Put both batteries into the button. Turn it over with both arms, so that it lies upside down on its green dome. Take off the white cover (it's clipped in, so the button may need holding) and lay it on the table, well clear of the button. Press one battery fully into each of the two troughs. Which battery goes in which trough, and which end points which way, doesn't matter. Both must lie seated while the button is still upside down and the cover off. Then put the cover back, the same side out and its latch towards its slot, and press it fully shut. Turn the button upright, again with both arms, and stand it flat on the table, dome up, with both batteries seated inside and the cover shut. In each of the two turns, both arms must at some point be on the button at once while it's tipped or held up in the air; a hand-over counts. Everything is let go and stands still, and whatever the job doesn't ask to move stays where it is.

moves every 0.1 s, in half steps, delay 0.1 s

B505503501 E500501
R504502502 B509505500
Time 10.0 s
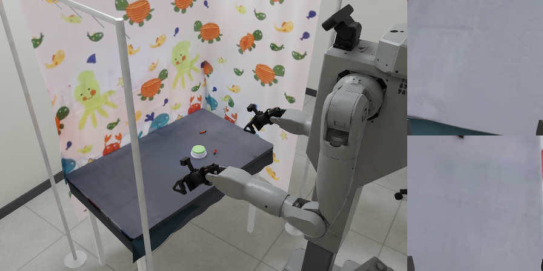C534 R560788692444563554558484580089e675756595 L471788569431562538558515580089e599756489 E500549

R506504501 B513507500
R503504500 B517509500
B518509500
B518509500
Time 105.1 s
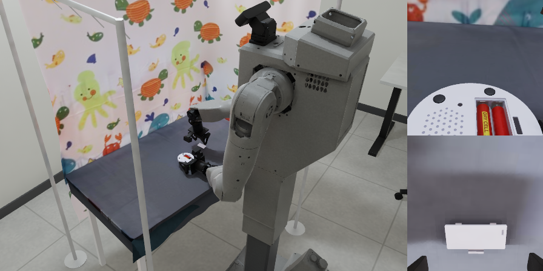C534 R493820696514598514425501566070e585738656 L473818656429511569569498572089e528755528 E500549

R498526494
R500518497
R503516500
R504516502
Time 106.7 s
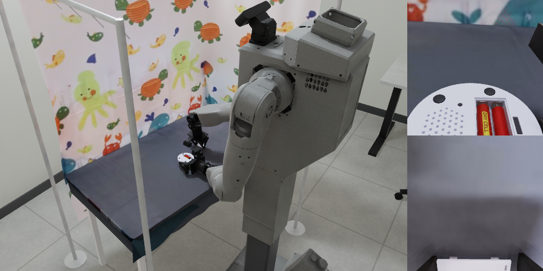C534 R493827695513598515424500565054e582739653 L473818656429511569569498572089e528755528 E500549

R502502499500500500490
R500500500500500500490
R500500500500500500495
R500502500500500500495
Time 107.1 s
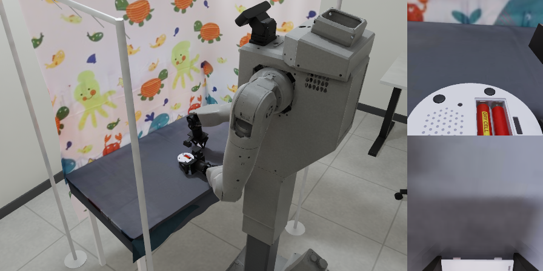C534 R493827695514598515424500565049e582739653 L473818656429511569569498572089e528755528 E500549

R500500500500500500495
R500500500500500500505
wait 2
R500500500500500500514
R500500500500500500511
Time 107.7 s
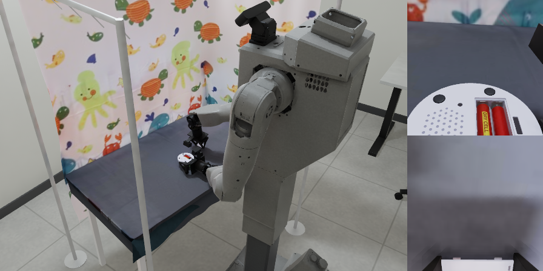C534 R493827695514598515424500565053e582739653 L473818656429511569569498572089e528755528 E500549

R500500500500500500506
hold
hold
hold
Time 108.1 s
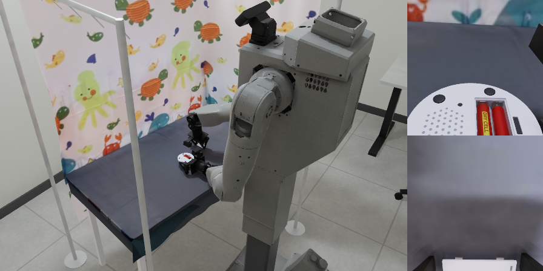C534 R493827695514598515424501565059e582739653 L473818656429511569569498572089e528755528 E500549

R503498505
R507494507
R505498504
R505504504
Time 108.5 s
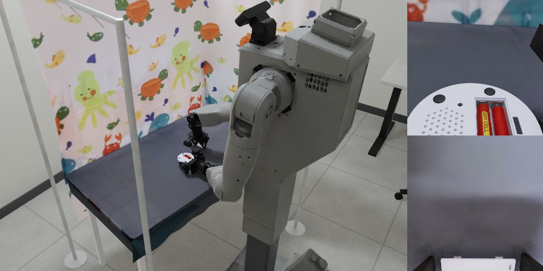C534 R493827696514598515424500565059e582739653 L473818656429511569569498572089e528755528 E500549

R501504502
hold
R500502500499500498495
R500500500500500500495
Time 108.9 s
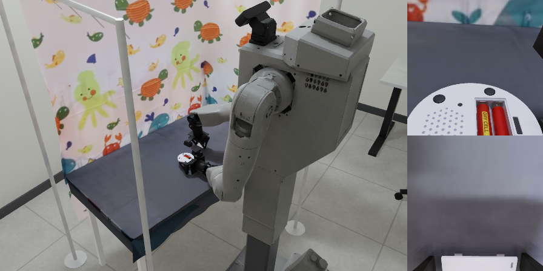C534 R493827696513598516424500564057e583739653 L473818656429511569569498572089e528755528 E500549

R503500500500502500490
R502500499499500498490
R502502496499500498490
R499500498500500500490
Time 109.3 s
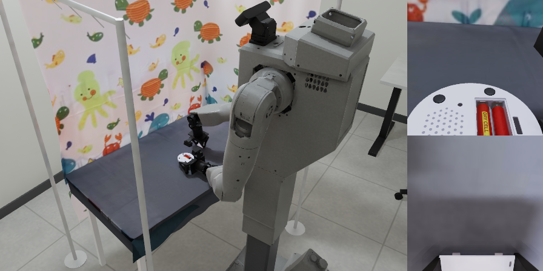C534 R493827696514598515424501565049e583739654 L473818656429511569569498572089e528755528 E500549

R498500501500500500495
R500500500500500500495
R501500502500500500495
R500500500500500500505
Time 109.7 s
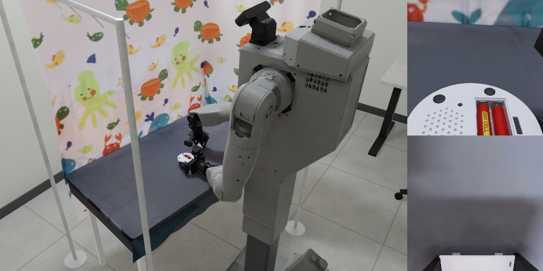C534 R494827696514598515424501565049e583739654 L473818656429511569569498572089e528755528 E500549

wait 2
R498472497
R495444493
R483414476496500505500
R476402460493500510500
R466412436491500511500
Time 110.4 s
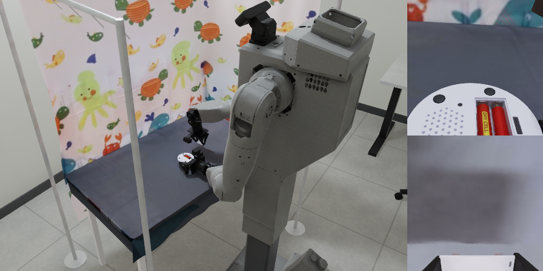C534 R492816691514598512424503565049e586738656 L473818656429511569569498572089e528755528 E500549

R457426420491500511500
R462458419490500510500
R466482418491500509500e493504493
R467488423492500506500e490504493
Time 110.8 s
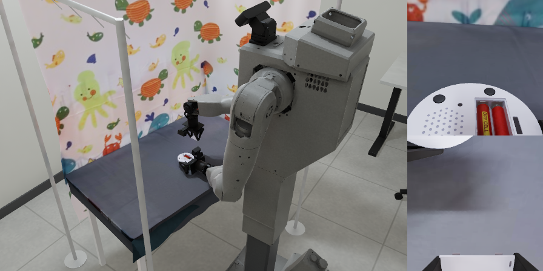C534 R485803678506600505425501566049e587738656 L473818656429511569569498572089e528755528 E500549

R477490455
R472498461495500506500
R469508453496500508500
R472514447495500506500
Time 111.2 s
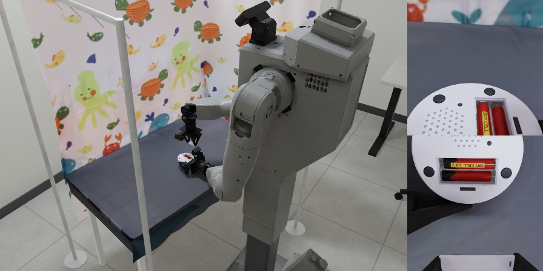C534 R480803667504600501424502566049e586739654 L473818656429511569569498572089e528755528 E500549

R478514449493500505500
R487512465
R493518483
R495522489
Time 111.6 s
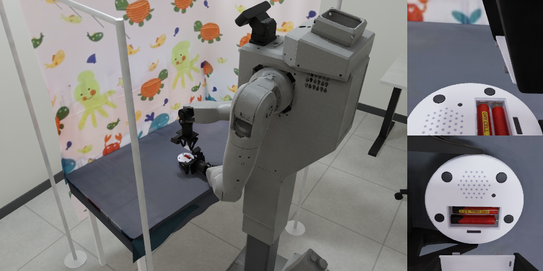C534 R476805659500600498424502565049e583741650 L473818656429511569569498572089e528755528 E500549

R496520491
R497518490
R496516491
R496516491
